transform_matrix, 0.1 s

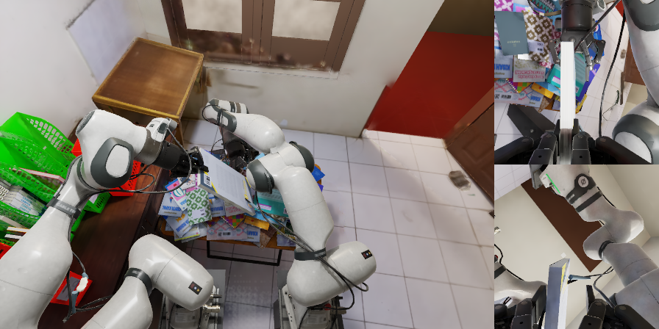R 354 25 279, -96 -26 10, 27 -75 60, 49. L 290 156 429, 12 -65 -75, 25 -71 66, 14. Camera -151 20 1129, 56 0 -83, 1 -100 1
right matrix: 0.081 0.266 -0.961 0.354 -0.607 -0.752 -0.259 0.025 -0.791 0.604 0.101 0.279; gripper: 0.049
left matrix: 0.959 0.255 0.124 0.290 0.272 -0.710 -0.650 0.156 -0.078 0.657 -0.750 0.429; gripper: 0.014

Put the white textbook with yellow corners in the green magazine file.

right matrix: 0.078 0.268 -0.960 0.354 -0.615 -0.745 -0.258 0.025 -0.785 0.611 0.106 0.273; gripper: 0.060
left matrix: 0.956 0.258 0.140 0.295 0.285 -0.703 -0.651 0.161 -0.070 0.663 -0.746 0.439; gripper: 0.000
